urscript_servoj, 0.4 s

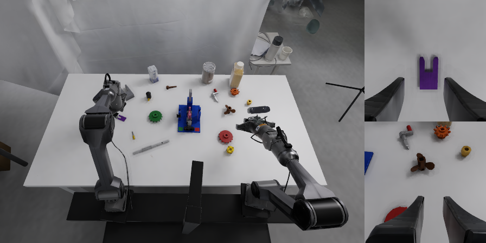R joints 19 60 -29 -3 17 2, 293 -282 174, 75 5 -66, 6 -100 0, 21. L joints 3 116 -87 8 62 -64, 413 353 61, 6 15 -99, 89 -45 -2, 39. Camera -173 38 927, 52 -2 -85, -1 -100 2
servoj([0.3243, 1.0521, -0.5030, -0.0517, 0.3006, 0.0365]) # right
rq_move(205) # right
servoj([0.0547, 2.0319, -1.5240, 0.1334, 1.0759, -1.1094]) # left
rq_move(160) # left

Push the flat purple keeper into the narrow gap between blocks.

rq_move(206) # right
servoj([0.0579, 2.0709, -1.4914, 0.1544, 0.9978, -1.1366]) # left
rq_move(161) # left
